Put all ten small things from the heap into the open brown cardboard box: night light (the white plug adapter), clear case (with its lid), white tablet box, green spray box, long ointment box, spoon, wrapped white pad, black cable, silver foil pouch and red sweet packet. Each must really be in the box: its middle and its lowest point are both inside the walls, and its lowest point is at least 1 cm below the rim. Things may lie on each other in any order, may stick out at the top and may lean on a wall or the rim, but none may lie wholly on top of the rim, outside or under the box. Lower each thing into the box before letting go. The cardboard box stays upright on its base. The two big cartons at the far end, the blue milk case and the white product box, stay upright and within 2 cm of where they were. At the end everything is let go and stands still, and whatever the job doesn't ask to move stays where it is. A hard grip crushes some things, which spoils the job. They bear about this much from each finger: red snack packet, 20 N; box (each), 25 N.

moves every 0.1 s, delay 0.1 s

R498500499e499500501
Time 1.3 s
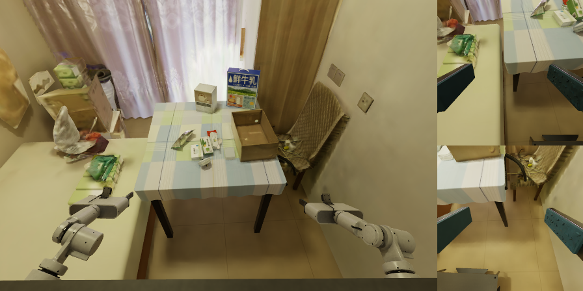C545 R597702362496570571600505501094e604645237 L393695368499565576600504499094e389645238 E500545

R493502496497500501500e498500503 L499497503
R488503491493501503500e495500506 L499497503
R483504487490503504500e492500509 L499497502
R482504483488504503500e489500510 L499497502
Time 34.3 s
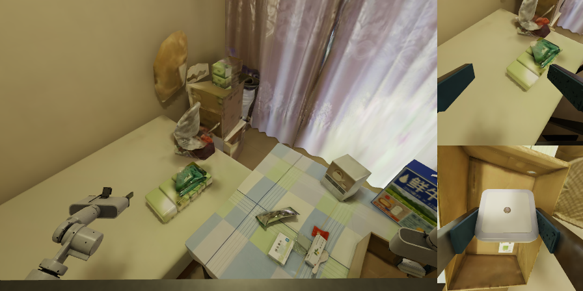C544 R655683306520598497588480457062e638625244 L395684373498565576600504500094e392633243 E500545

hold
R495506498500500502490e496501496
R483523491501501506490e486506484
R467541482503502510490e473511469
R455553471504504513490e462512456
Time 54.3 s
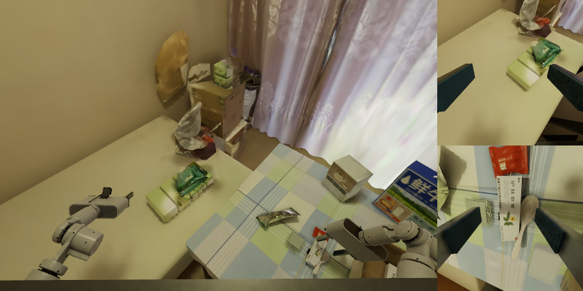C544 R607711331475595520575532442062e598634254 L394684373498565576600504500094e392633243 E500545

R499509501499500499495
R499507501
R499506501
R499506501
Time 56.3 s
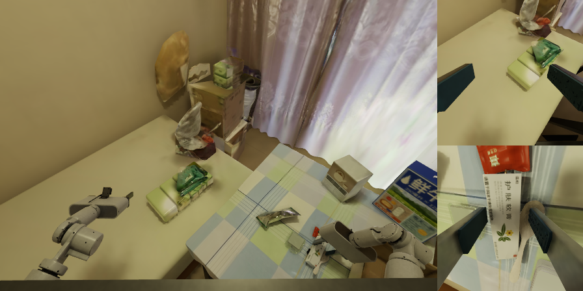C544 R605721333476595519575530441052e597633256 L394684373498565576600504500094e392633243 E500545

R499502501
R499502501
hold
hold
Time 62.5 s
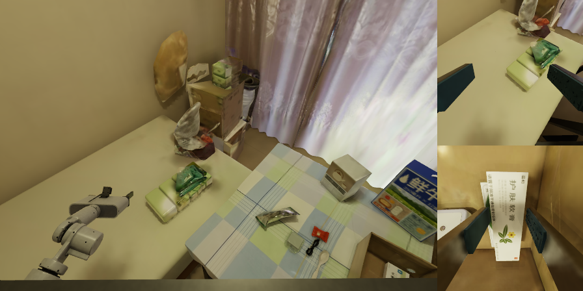C544 R648714273499599490579494439045e600635234 L395684373498565576600504500094e392633243 E500545

R501495499
hold
hold
hold
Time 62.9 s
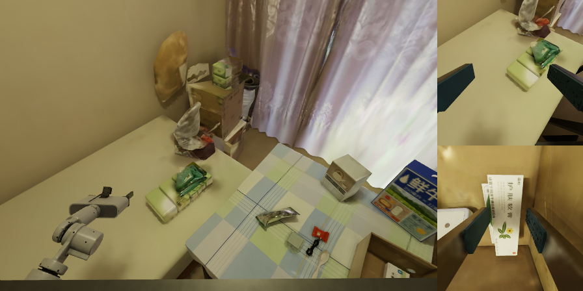C544 R649712273500599490579494439045e605634233 L395684373498565576600504500094e392633243 E500545

R499490524504499500500e505500508
R497463582513497500500e520500531
R493427633522494500500e536497557
R495447588515495499500e525496539
R492438578514494499500e526491541
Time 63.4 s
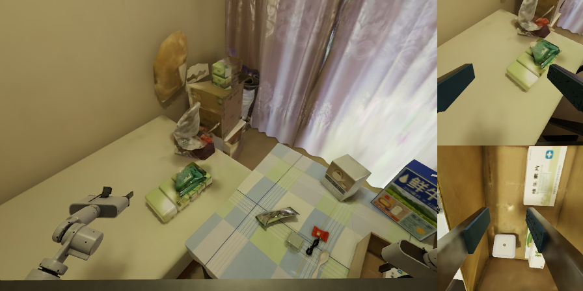C544 R646694308499600509582506444045e613633246 L394684373497565576600504500094e392633243 E500545

R485418588515494499500e534484552
R490431567513494498500e528484543
R496472524505497499500e511493516
R500494505
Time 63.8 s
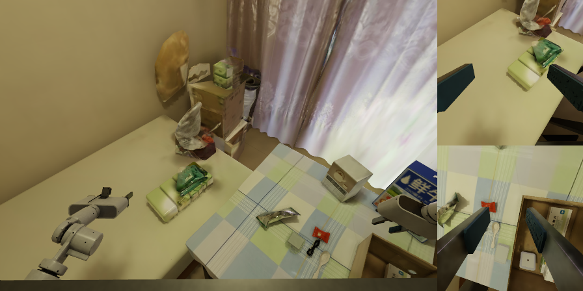C544 R641669335499596527586514451045e622629261 L394684372497565576600504501094e392633243 E500545

hold
hold
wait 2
R496507500499501501500e497500499
R487525501496504503500e490503498
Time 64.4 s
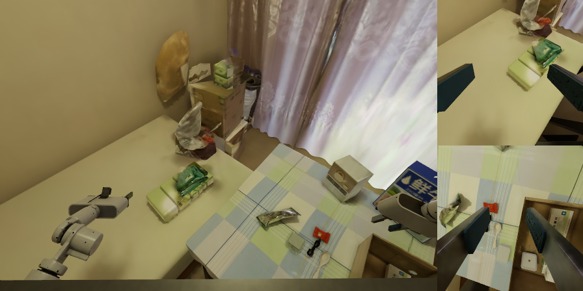C544 R641669335499596526586515451045e622629262 L394684373497565576600504500094e392633243 E500545

R474548500492508504500e481505497
R461567495489510504500e473506495
R452576489488509502500e469506494
R447575483488506500500e469504494
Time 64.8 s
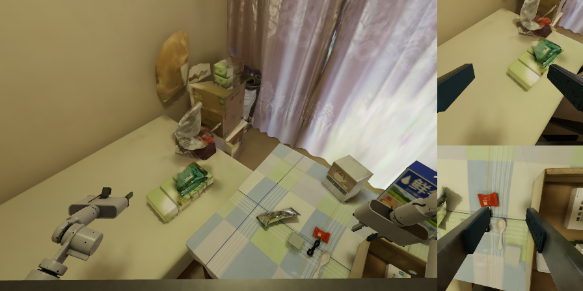C544 R629691334497599514578511439045e614631260 L394684373497565576600504500094e392633243 E500545

R448566480489503498500e472503495
R456550481492500497500e477501496
R472529488496499498500e486500497
R490510495e495500499
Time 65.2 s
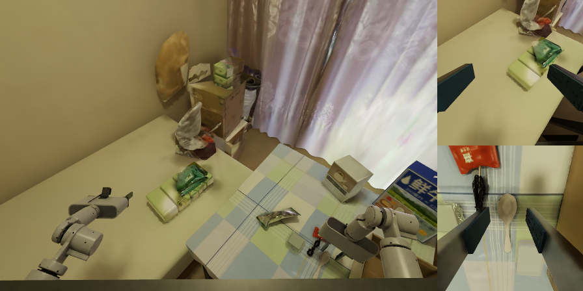C544 R609716325499600500576501435045e604632258 L394684373497565576600504500094e392633243 E500545

R498502499
hold
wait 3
R501503500
R502507500
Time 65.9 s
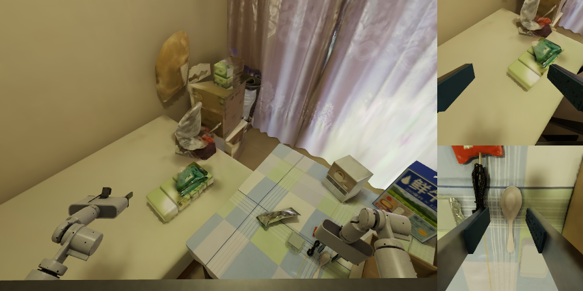C544 R607718325500600500576500435045e603632257 L394684373497565576600504500094e392633243 E500545

R502507500
R502506499
R502506499
R502506500
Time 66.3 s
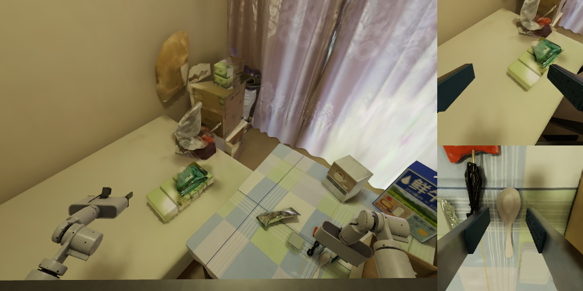C544 R608721324500600500576500435045e603632257 L394684373497565576600504500094e392633243 E500545

R501504500
R501504500
R501504500
R500504500
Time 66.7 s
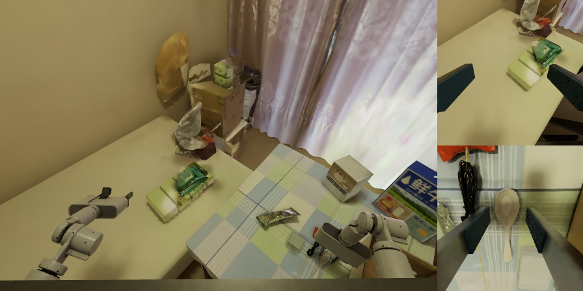C544 R609723324500600500576500435045e603632258 L394684373497565576600504500094e392633243 E500545

R500503500
R500502500
R500502500
R500502500
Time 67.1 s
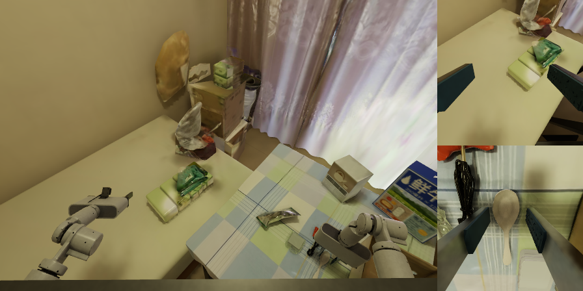C544 R609725324500600500576500435045e603632258 L394684373497565576600504500094e392633243 E500545

R500502500
R500502501
R500502500
R500502500
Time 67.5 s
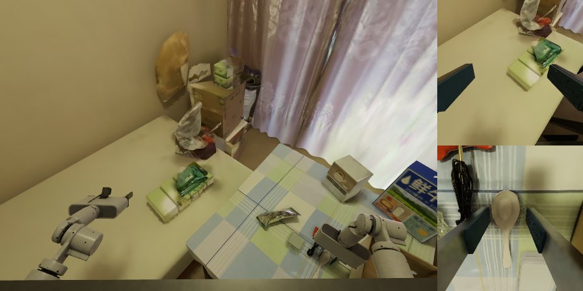C544 R609726324500600500576500435045e603632258 L394684373497565576600504500094e392633243 E500545

R500502500
R500502500
R500502500
R500502500
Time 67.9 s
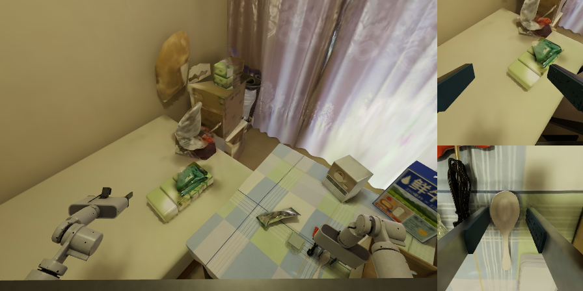C544 R609727324500600500576500435045e603632258 L394684373497565576600504500094e392633243 E500545

R500502500
hold
hold
hold
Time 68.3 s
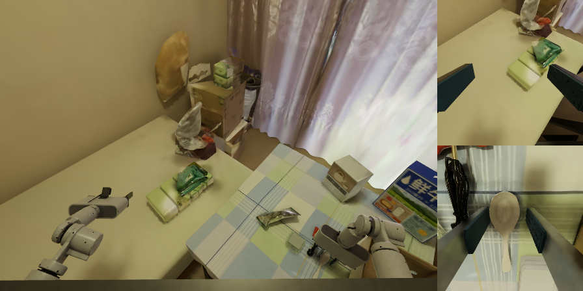C544 R609728324500600500576500435045e603632258 L394684373497565576600504500094e392633243 E500545

hold
R500500500500501500495
R500500500500501500495
R500499500500500500493
R500499500500500500493
R500500500500500500493
